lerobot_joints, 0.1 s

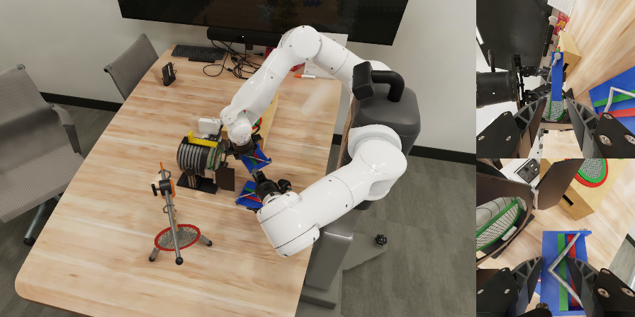R joints 30 -95 -54 -83 -133 -17 -67, 389 -52 149, -5 -35 -94, -77 -59 26, 42. L joints -8 -39 69 -124 2 9 48, 334 34 153, 55 -81 -22, -34 2 -94, 34. Camera 182 810 1042, 19 -67 -71, -96 -27 0
{"right_j1.pos": 30.4, "right_j2.pos": -95.4, "right_j3.pos": -53.6, "right_j4.pos": -83.4, "right_j5.pos": -132.8, "right_j6.pos": -17.3, "right_j7.pos": -66.7, "right_grip.pos": 51, "left_j1.pos": -8.1, "left_j2.pos": -38.7, "left_j3.pos": 69.2, "left_j4.pos": -123.8, "left_j5.pos": 2.4, "left_j6.pos": 8.9, "left_j7.pos": 48.1, "left_grip.pos": 42}

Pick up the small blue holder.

{"right_j1.pos": 30.4, "right_j2.pos": -95.4, "right_j3.pos": -53.6, "right_j4.pos": -83.4, "right_j5.pos": -132.8, "right_j6.pos": -17.3, "right_j7.pos": -66.7, "right_grip.pos": 24, "left_j1.pos": -3.7, "left_j2.pos": -43.6, "left_j3.pos": 63.7, "left_j4.pos": -120.7, "left_j5.pos": -1.2, "left_j6.pos": 10.4, "left_j7.pos": 48.4, "left_grip.pos": 44}
